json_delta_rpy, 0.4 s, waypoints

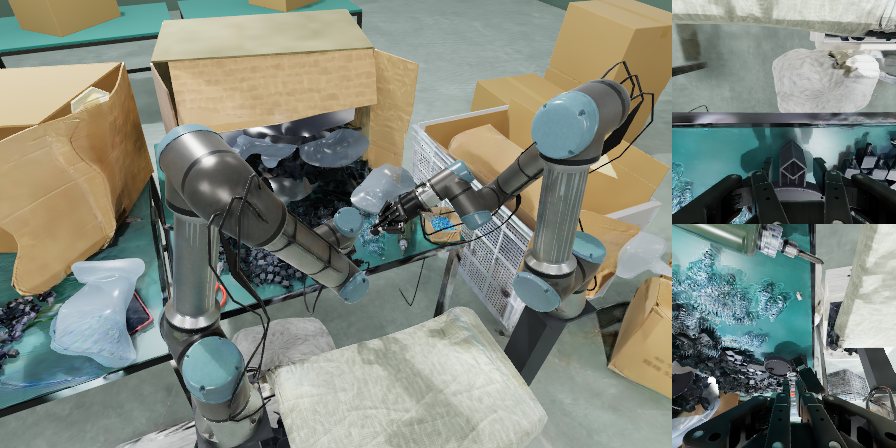R 346 -48 131, 18 76 -62, -98 18 -6, 10. L 351 102 32, 42 4 -91, -2 100 3, 50. Camera -512 412 1005, 70 -27 -66, -36 -93 0

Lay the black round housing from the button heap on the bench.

{"right": {"position": {"x": 0.2, "y": 0.1, "z": 0.0}, "grip": 0.00}, "left": {"position": {"x": 0.9, "y": -0.6, "z": 18.6}, "rotation": {"roll": -0.2, "pitch": -0.2, "yaw": 0.0}}}
